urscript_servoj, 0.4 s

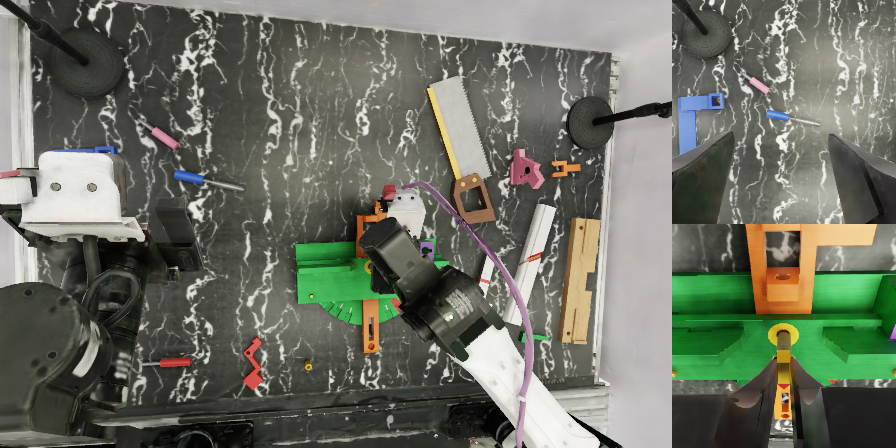R joints 39 130 119 -71 6 37, 344 -16 81, 17 0 -99, 4 -100 0, 9. L joints 0 95 105 -45 -1 0, 453 303 310, 82 0 -58, 1 -100 0, 71. Camera 458 179 723, -6 -18 -98, 2 -98 18
servoj([0.6853, 2.2652, 2.0701, -1.2378, 0.1050, 0.6385]) # right
rq_move(231) # right
servoj([-0.0062, 1.6565, 1.8384, -0.7928, -0.0178, -0.0040]) # left
rq_move(57) # left

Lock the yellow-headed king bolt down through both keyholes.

servoj([0.6869, 2.2582, 2.0442, -1.2216, 0.1035, 0.6344]) # right
rq_move(255) # right
rq_move(54) # left
